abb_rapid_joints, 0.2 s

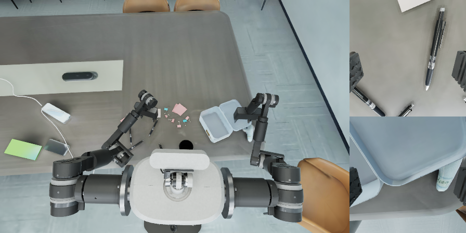R joints -69 75 100 -108 14 129 -6, 489 -422 150, 3 0 -100, 0 -100 0, 80. L joints -115 -101 129 -86 -9 113 -26, 524 190 82, -1 -1 -100, -30 -95 1, 80. Camera -109 20 1345, 46 -1 -89, 2 -100 2
T_ROB_R: MoveAbsJ [-68.6,75.4,99.5,-107.5,13.7,129.3,-5.7], vmax, fine, tool0;
T_ROB_R: g_MoveTo 80.0;
T_ROB_L: MoveAbsJ [-114.9,-100.9,128.8,-86.4,-9.2,112.8,-25.6], vmax, fine, tool0;
T_ROB_L: g_MoveTo 80.0;

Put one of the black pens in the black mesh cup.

T_ROB_L: MoveAbsJ [-116.0,-103.3,134.4,-82.0,-10.0,109.8,-27.6], vmax, fine, tool0;
